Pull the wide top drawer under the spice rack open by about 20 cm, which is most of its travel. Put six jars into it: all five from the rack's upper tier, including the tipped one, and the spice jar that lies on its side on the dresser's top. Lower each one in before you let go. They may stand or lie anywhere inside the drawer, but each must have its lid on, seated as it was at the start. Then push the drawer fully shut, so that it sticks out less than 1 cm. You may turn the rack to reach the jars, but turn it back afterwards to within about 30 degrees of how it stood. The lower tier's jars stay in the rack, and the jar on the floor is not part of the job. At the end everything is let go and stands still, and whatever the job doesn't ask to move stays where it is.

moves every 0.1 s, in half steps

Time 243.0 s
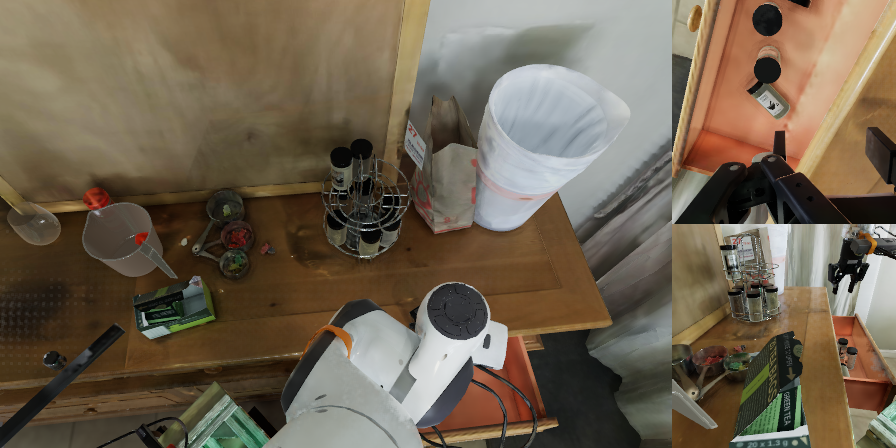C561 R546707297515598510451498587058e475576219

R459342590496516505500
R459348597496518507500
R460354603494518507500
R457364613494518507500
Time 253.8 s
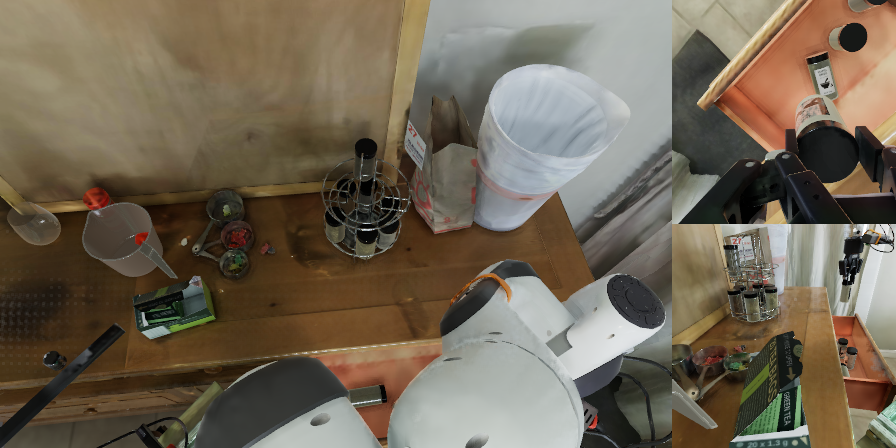C561 R586712287499600500420499559044e501582239

R525680478501488496490
R518682486501492496490
R510674494501494496490
R506668502
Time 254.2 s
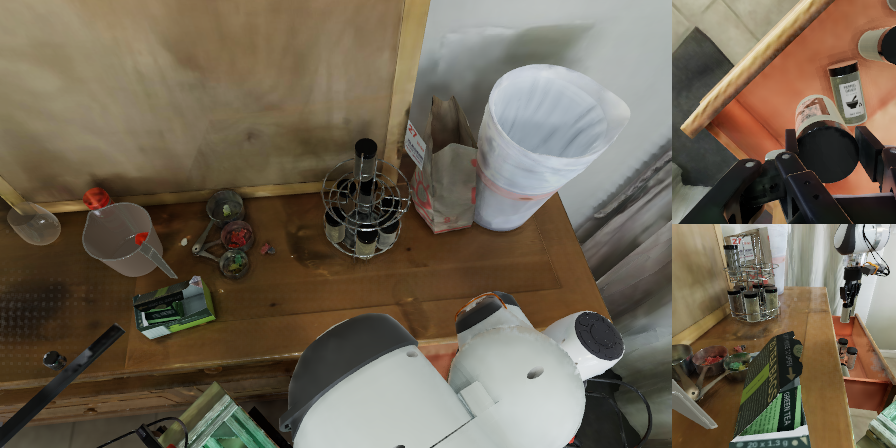C561 R588735284499600499418500557044e513589248

R504648507
R507630512
R508604515505498497490
R508582515507498498490
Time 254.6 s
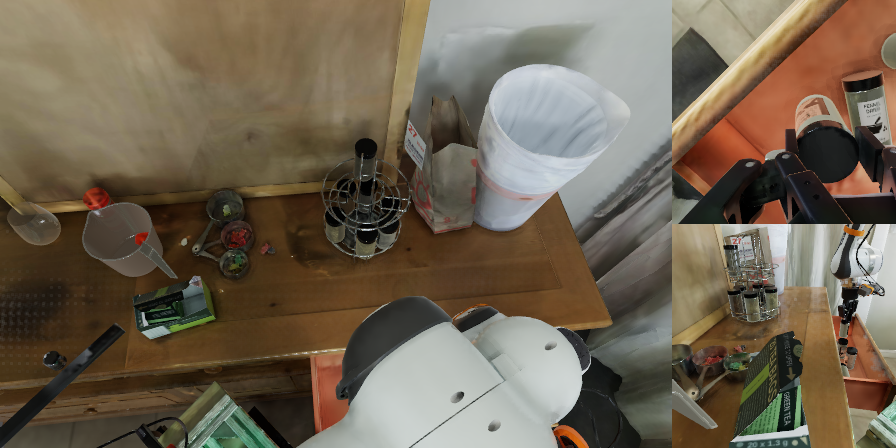C561 R588757283499600497417501556044e524601256

R508562515507500498490
R506548514507500498490
R505534514507500498490
R502528515507498498490
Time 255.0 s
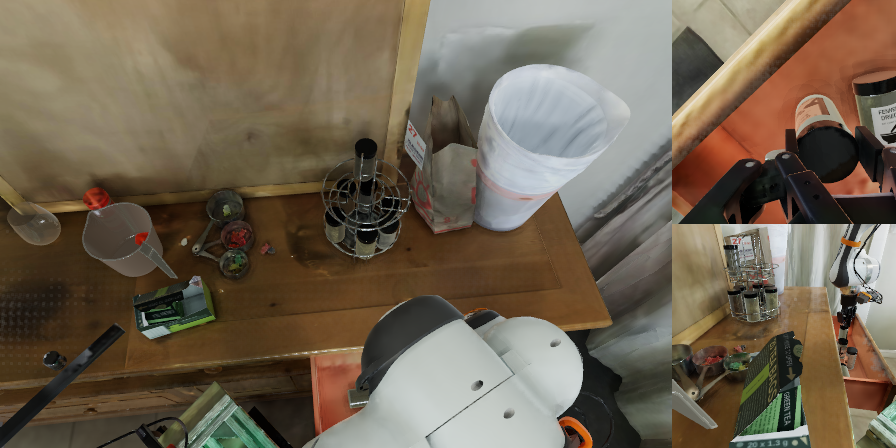C561 R588764283499600497417501556044e528606258

R500520515507498498490
R500516515507498498490
R498512514507500498490
R499508512507500498490
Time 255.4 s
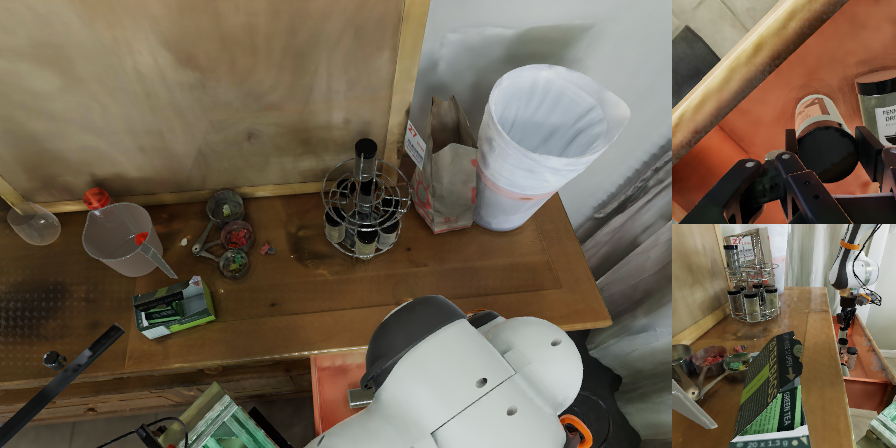C561 R589766283499600497417501556044e530608259

R497506512507500498515
R497506512507498498515
R497504512507498498515
R496504507505500497509
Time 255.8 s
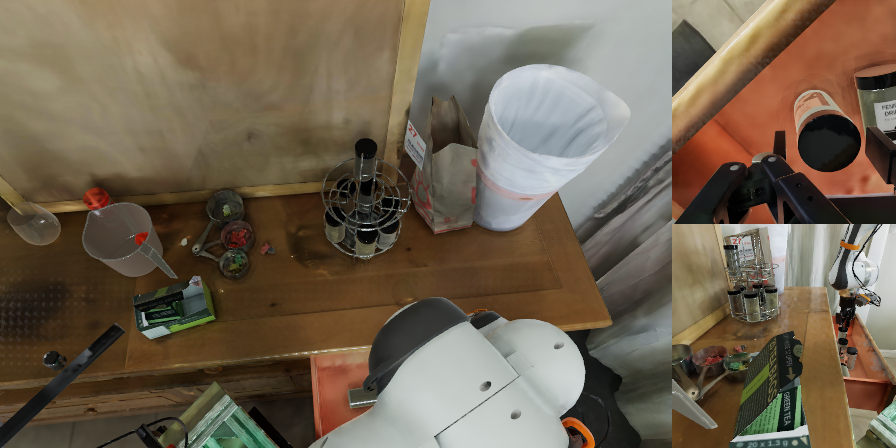C561 R589766284500600499417500556058e530608258

R495504503
R494502500
R492500498
R494498498
